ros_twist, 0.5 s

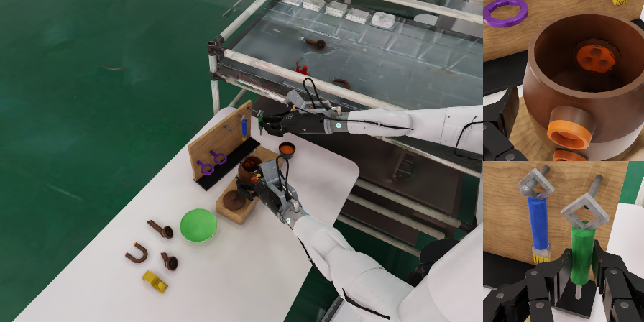R 586 -136 143, 88 25 -40, 27 -96 0, 16. L 508 17 86, 85 -34 -40, -38 -92 -1, 96. Camera 135 486 928, 40 -46 -79, -75 -66 0

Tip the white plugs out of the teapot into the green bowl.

right_twist: {linear: {x: 0.000, y: 0.000, z: 0.000}, angular: {x: 0.00, y: 0.00, z: 0.00}}
right_gripper: {position: 0.010}
left_twist: {linear: {x: 0.010, y: -0.004, z: -0.005}, angular: {x: 0.01, y: -0.01, z: 0.00}}
left_gripper: {position: 0.085}
